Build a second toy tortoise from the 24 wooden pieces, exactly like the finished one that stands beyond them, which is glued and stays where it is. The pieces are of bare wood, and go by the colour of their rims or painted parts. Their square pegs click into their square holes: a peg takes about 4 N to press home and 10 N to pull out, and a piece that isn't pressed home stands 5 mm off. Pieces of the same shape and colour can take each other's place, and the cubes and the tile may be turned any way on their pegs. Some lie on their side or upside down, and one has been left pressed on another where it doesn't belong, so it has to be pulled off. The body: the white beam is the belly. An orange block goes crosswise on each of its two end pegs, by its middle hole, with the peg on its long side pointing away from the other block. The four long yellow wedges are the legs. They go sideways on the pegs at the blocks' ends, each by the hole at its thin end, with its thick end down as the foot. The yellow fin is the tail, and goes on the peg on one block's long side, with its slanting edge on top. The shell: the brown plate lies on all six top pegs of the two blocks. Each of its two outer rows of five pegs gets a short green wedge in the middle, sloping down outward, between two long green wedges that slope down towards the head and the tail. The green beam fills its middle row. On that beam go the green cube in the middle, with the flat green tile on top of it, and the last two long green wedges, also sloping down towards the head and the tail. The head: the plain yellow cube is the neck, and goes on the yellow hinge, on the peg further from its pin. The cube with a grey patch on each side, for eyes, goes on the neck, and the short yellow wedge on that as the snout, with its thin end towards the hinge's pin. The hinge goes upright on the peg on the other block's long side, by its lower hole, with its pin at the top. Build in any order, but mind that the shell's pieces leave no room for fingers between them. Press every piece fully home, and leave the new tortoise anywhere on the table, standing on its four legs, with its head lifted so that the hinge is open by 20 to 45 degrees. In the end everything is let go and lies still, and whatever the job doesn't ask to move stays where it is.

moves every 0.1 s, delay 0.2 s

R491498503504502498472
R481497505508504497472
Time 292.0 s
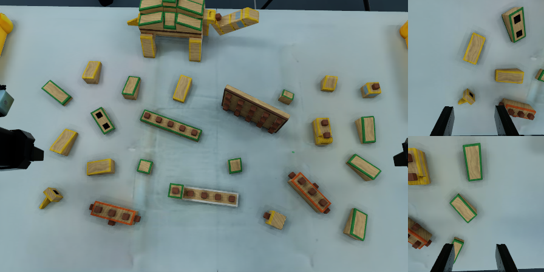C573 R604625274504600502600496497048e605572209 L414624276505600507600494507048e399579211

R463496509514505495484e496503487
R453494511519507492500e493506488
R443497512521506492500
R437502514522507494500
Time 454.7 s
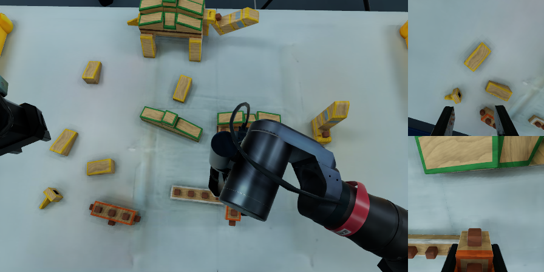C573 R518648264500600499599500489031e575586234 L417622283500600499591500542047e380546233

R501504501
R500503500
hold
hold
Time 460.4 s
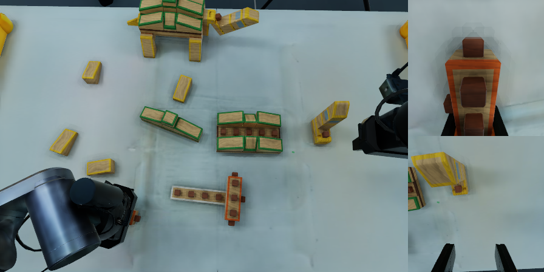C573 R582622281499600500599501489047e618544229 L456655249509600498524500597031e398579215

L500500500500500500469
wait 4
L500490500
L500480500
L505474503500509500490
L510474505501517500490
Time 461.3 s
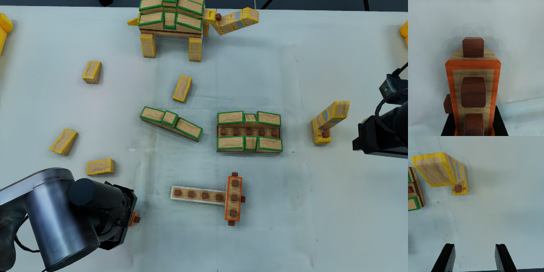C573 R582622281499600500599501489047e618544229 L457653248509600498524500597031e398579216

L519480508502528500490
L523487508502536501490
L529491510501538500490
L531493510501538500490
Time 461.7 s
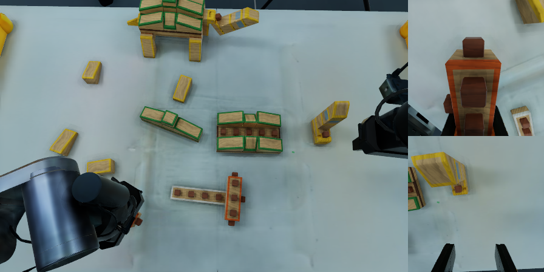C573 R582622281499600500599501489047e618544229 L461645249507600496553500585031e400578224

L531494511501539500490
L531494510501539500490
L529497510501537500490
L526499509500535500490
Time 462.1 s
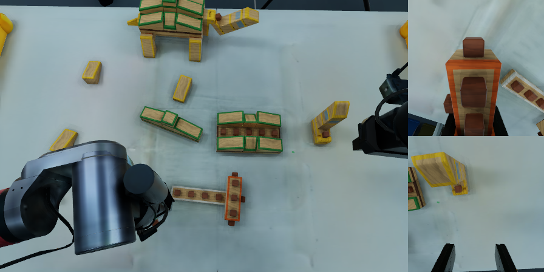C573 R582622281499600500599501489047e618544229 L472642251504600493587500549031e408580238

L520502508500529500490e522491531
L516504507500524500490e518490527
L508509505500514501490
L504513503500504500490
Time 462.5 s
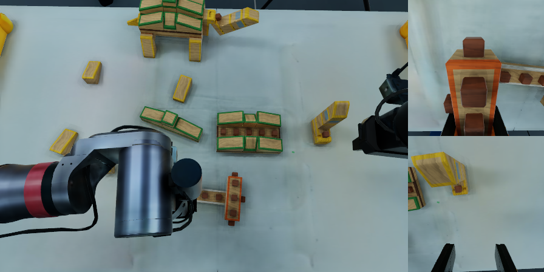C573 R582622281499600500599501489047e618544229 L483643254500600491600499497031e419579250

L500509501
L499503500
hold
hold
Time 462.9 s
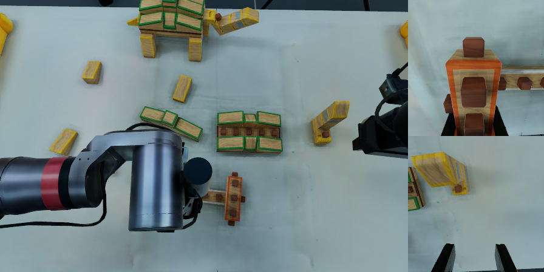C573 R582622281499600500599501489047e618544229 L485646255499600491599500489031e421578253

L500503499
L500506498
L500506498
L500505499
L501504500
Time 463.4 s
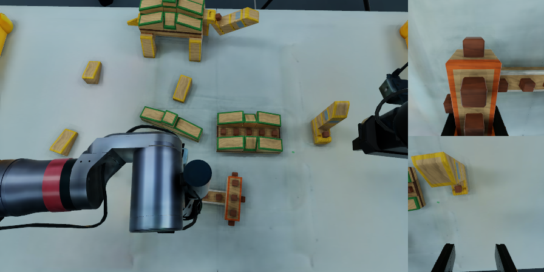C573 R582622281499600500599501489047e618544229 L484648255499600491599500489031e421578253

L500504500
L500503500
Le500497504
Le500497504
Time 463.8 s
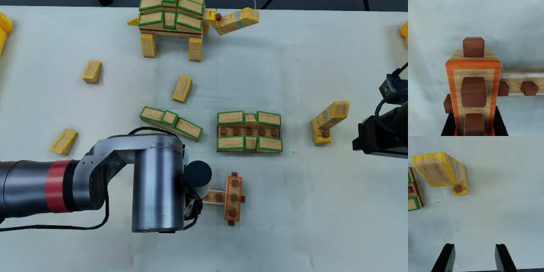C573 R582622281499600500599501489047e618544229 L485649255499600491599500489031e422579252

hold
hold
hold
L499502501
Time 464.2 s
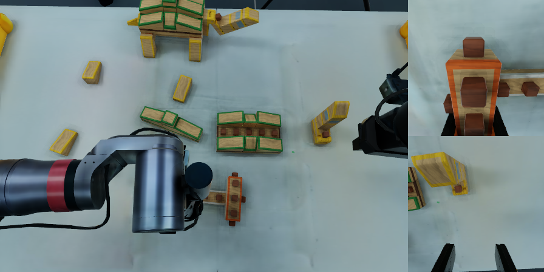C573 R582622281499600500599501489047e618544229 L485650254500600491599499489031e422578253

L500505501
L500507500
L500507500
L500504499
L500503499
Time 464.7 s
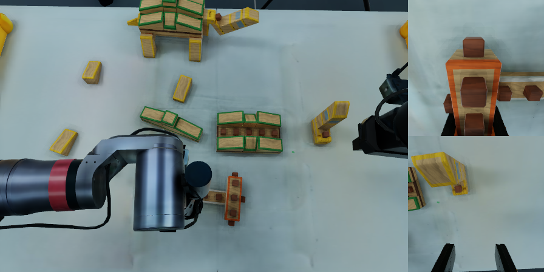C573 R582622281499600500599501489047e618544229 L485651255500600491599499489031e422578253

L500502499
L500500499
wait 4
R490496497500495500500 L501501499500500500517
R481493495500489500500 L501501499500500500517
R465487492500479500500 L500490499500500500515
R455483489500472500500 L501480500
